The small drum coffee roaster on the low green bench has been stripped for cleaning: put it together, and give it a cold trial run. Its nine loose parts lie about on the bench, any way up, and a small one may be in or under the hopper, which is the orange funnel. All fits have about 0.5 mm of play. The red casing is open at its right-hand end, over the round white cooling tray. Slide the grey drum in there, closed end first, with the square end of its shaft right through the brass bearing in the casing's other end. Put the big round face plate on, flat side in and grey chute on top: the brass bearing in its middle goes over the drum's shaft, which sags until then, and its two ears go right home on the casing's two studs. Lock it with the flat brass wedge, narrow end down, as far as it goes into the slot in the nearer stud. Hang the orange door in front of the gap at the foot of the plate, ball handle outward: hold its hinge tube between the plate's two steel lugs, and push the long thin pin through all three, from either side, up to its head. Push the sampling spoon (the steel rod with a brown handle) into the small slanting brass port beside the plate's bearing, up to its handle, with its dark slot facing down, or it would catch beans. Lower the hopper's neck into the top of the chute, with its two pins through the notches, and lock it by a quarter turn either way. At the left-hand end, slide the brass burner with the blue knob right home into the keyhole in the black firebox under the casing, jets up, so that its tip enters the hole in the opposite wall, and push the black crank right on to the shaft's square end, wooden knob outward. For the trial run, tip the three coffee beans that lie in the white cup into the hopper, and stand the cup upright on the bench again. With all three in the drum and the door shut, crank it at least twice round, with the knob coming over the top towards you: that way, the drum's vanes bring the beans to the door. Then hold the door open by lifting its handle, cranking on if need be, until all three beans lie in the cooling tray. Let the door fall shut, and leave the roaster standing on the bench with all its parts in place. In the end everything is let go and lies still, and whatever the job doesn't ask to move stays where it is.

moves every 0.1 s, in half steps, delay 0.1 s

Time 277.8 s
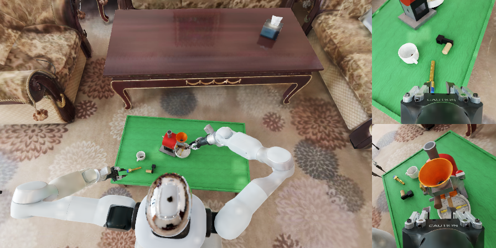C559 R510814395434574511551533579039e609711327 L406844360548582532534516407033e353705289

L466508501503504514500
L472504505503504510500
L476504504503502508500
L484502504503500506500
L486502501503500506500
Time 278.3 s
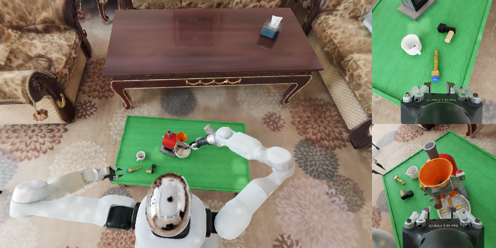C559 R510814395434574511551533579039e609711327 L399845360541585533529522407033e353704289

L486502499503502506500
L484504500503502506500
L482504502503502506500
L484504500
L488502501
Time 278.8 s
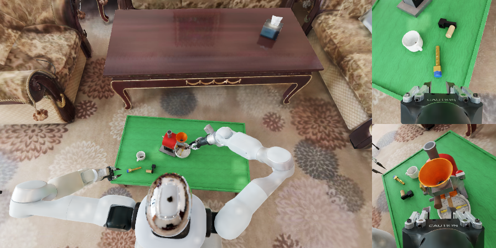C559 R510814395434574511551533579039e609711327 L396846361538586534526525407033e353703289

L494500501
hold
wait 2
L513516507500500502500
L528532515
L527524513
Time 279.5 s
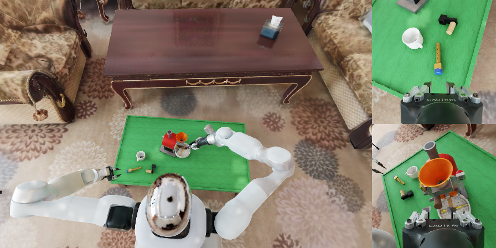C559 R510814395434574511551533579039e609711327 L396848362537586534526526407033e353706289

L517520512
L514524515500500504500
L521524512
L518518514
L509516511
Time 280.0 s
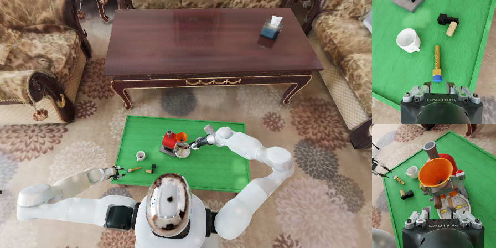C559 R510814395434574511551533579039e609711327 L401854364536587534526526407033e351716288

L505514510
L503508508
L505508508
L505510510
L505512508
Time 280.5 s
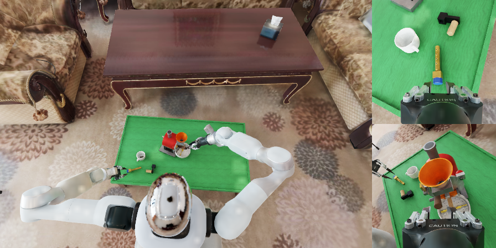C559 R510814395434574511551533579039e609711327 L403858366536587534526526407033e351721288

L503510508
L501506506
L501502506
L498500504
hold
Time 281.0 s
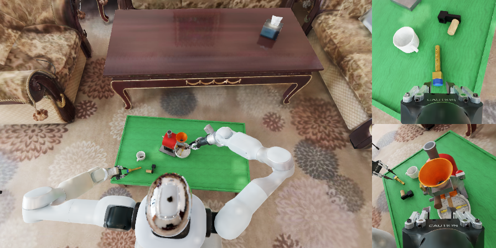C559 R510814395434574511551533579039e609711327 L404859367536587534526526407033e351724287

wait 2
L502500504502500498493
L503502506502498498493
L500502504502498500469
L500500500500500500473
L500500498500500500479
L502500498500500498479
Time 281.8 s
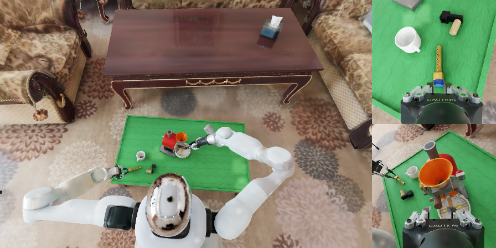C559 R510814395434574511551533579039e609711327 L404860368536586535526527407022e351725287

L502500498500500498479
hold
hold
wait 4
R484498480501502494500 L500476500
R466494457501506490500 L500452500
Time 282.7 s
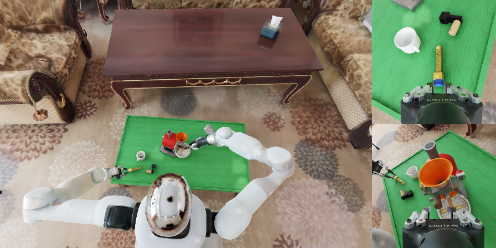C559 R510815395435575512552532579039e609711327 L404859367537586535527526407022e351724287

R445486437499504490500 L505446512500504502490
R443486435501504488500 L514452519
R443488437501504488500 L516454522502506498490
R457488454499500494500e478466516 L511472513
R458494462499502492500e467462527 L519480528502508500490
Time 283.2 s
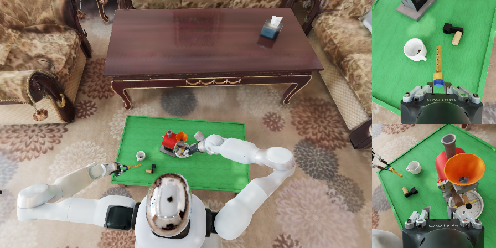C559 R500813383444581516560527575039e608708328 L405848369538586534524526406022e351716288

R456502462502506484500 L531478545500514500490
R436504442500504484500 L537470565504516498490
R454498460501502490500 L519480548504508498490
R451506475501504490500e438478544 L521484546502508498490
R442518484500508484500e410480561 L527484554500514500490
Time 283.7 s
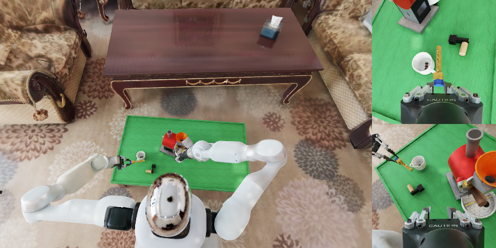C559 R489814375455587519567519572039e597703336 L411844378542586529514525404022e351726288

R429524475500506478500 L537474571504516498490
R454514486501504488500 L521482550504510500490
R456520502501504490500 L523488550504510500490
R453536517500510484500 L530492555502516498490
R435542517502510482500 L541486570502518496490
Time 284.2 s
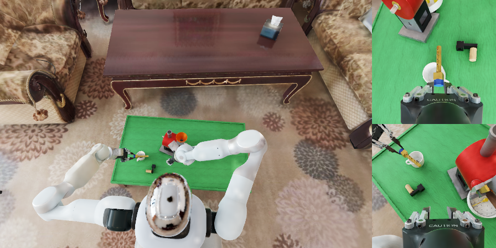C559 R478820372470593522574509567039e578702348 L418841389546586523502526403022e355743292

R459526514503506490500e442540526 L519490548502510500490e525560532
R466524518501504492500e460550518 L525496548502510498490e530556537
R464534526499508490500 L532502555500514498490
R453540529499508488500 L541500570502516498490
R464532526501506490500 L535506569502518498490
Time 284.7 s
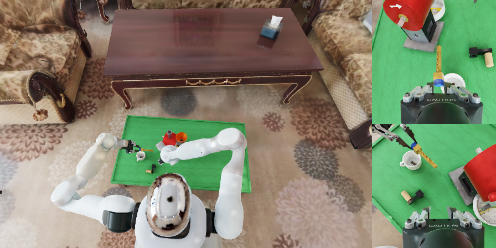C559 R467829377482596524578499562039e560711356 L427841402550585517489526404022e363759303

R474522521501504492500e471552507 L535512567500518498490
R481520516501504494500e482558504 L535516567500516498490
R482512506 L535518567500516498490
R490502501 L532524563500516500490
R496496502 L530522559500514500490
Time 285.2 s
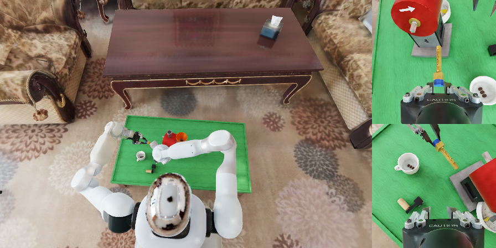C559 R462834380488596525580495560039e551720357 L436845417554584509473527408022e377768322

Re510522499 L518514538500508498490
Re512526499 L515512531500506500490
L515514527498508500490e531484545
L525510530500508498490e535480547
L513508527500506500490
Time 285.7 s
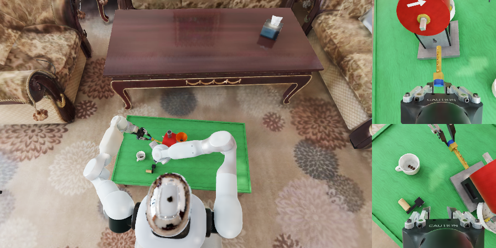C559 R462834380488596525580495560039e553723357 L442849426555583503464527410022e389768335

L510508519
Re508520499 L515504511
Re510522499 L512502503
L516500498
L520500496e494490503
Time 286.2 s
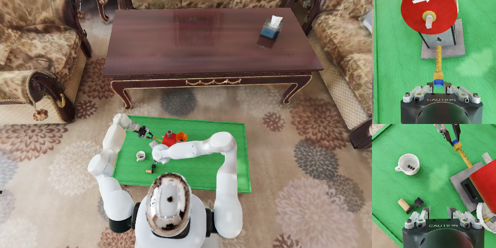C559 R462834381488596525580495560039e553725357 L445850429555583502463526411022e393767340

L518500496e492488503
L508498499
L506494503
L504494504
L502496504
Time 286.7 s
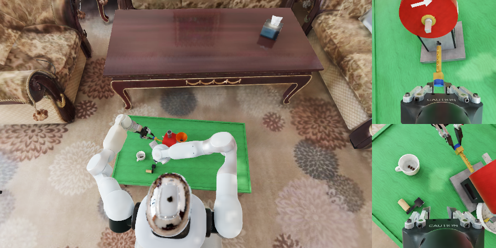C559 R462834381488596525580495560039e554725357 L447850428555584502462526411022e392766339

L502496504
L502496504
L502496504
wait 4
L506502497502502500490
L512504495502504498490
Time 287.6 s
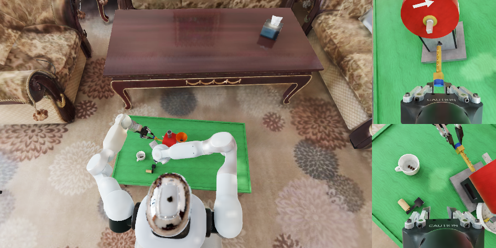C559 R462834381488596525580495560039e554725357 L448850428555583502463527411022e392766340

L505506491
L499506494
L500504496
L500504498
L500504498
L502502496
L504502496
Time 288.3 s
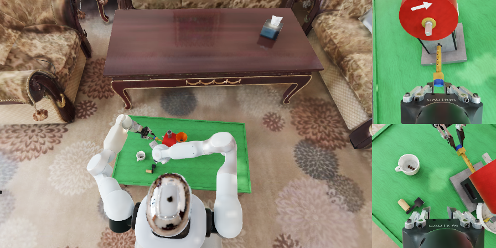C559 R462834381488596525580495560039e554725357 L449850428556583502462528412022e392766339

L506500495
L506500497
L504500498e492492501
Le494490501
hold
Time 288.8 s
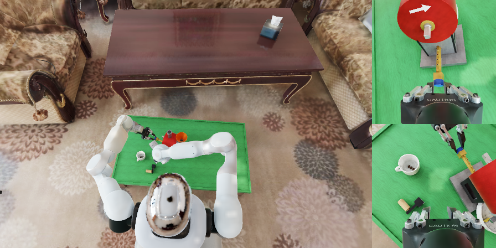C559 R462834381488596525580495560039e554725357 L451851426556583502461528412022e391766339

L496500502
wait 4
L506500497
L510500495
L514500495
L512500495
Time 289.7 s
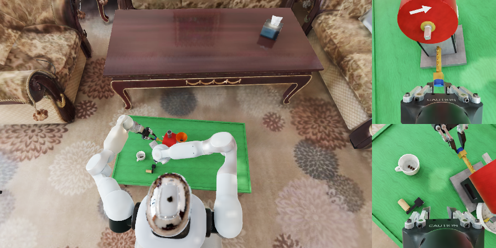C559 R462834381488596525580495560039e554725357 L451850426556583502461527412022e391765339

L510500495
L510500495
L510500495
L508500497
hold
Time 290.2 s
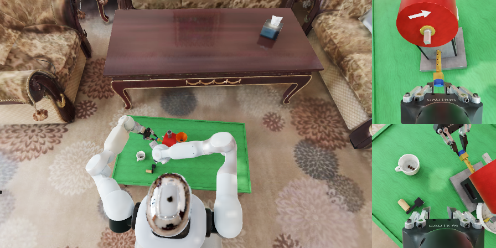C559 R462834381488596525580495560039e554725357 L453850425556583502461527412022e390766338

hold
hold
L510502495
L517502492
L521500490500502498490
L521500490
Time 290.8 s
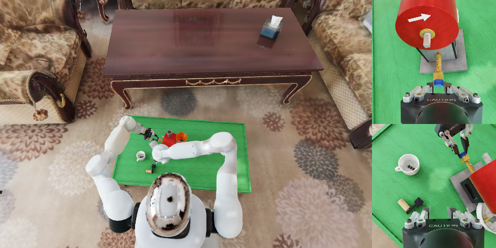C559 R462834381488596525580495560039e554725357 L455850424556583502461528412022e390766338

L523500490
L525500487
L523500490
L521500490
L513500493
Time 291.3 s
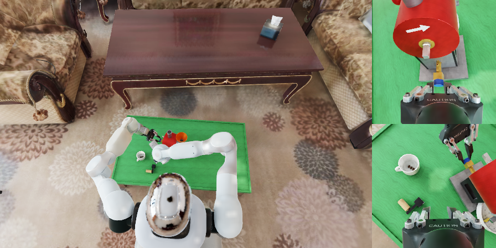C559 R462834381488596525580495560039e554725357 L460850422556583501461528412022e390767337

L513500493
L512500495
L513500493
L513500493
L513500493
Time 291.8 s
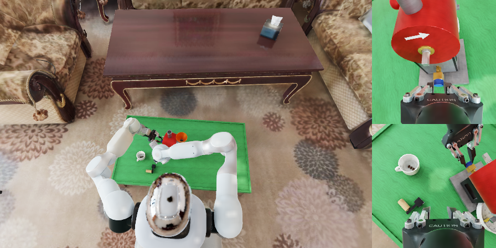C559 R462834381488596525580495560039e554725357 L463850421556583501461528412022e390768337

L508500497
L504500498
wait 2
L504500498500500496490
L506500497
L506500497
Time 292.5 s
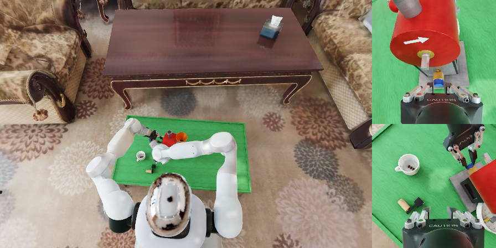C559 R462834381488596525580495560039e554725357 L465850420557582501461528412022e390768336

L504500498
L506500497500498500490
L506500497500496500490
L504500498500498496490
L504500498497502492490
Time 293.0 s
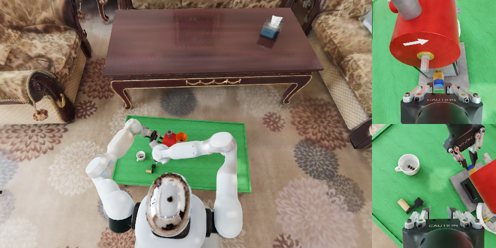C559 R462834381488596525580495560039e554725357 L466851420557582502463528412022e390768336

L504500498498504496490
L504500500500508502490
L504498500502504504490
L502498498503500506490
L502500498502496504490
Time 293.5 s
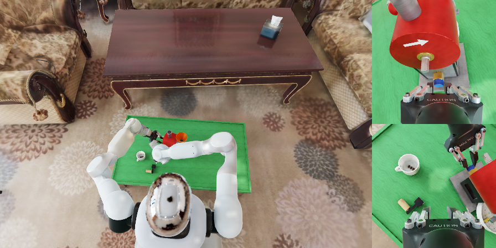C559 R462834381488596525580495560039e554725357 L466850420557582501460528413022e391768337

L502500498500494500490
L502500498497496494490
L502500500497500492490
hold
L502500500500502502490
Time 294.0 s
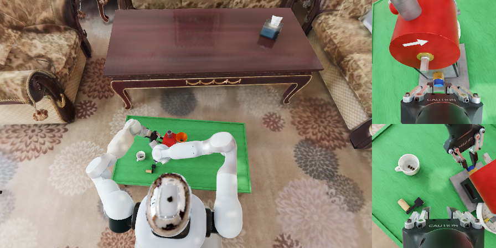C559 R462834381488596525580495560039e554725357 L466851419559581502463529412022e390769336

hold
hold
hold
hold
L502500498500502500514
L500500500500502500512
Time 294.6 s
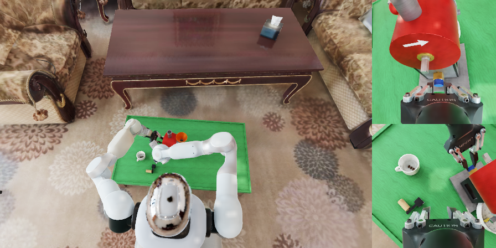C559 R462834381488596525580495560039e554725357 L466850419558581501462528412022e390768336

L500500500500500500511
L496502498
L486486497
L474470501
L466456503
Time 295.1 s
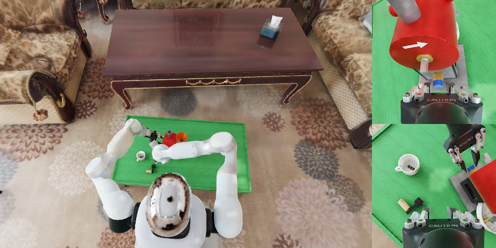C559 R462834381488596525580495560039e554725357 L465849419558581501462528412033e389768336

L468450505
L474458503
L478466502
L488482501
L494492503
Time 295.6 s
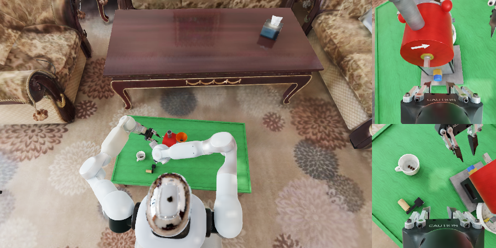C559 R462834381488596525580495560039e554725357 L459840419558581501462528412033e384764334

hold
hold
R523490494 L492500477497496506540
R545478487 L483504453495492511540
R559468482 L480508436493492513536
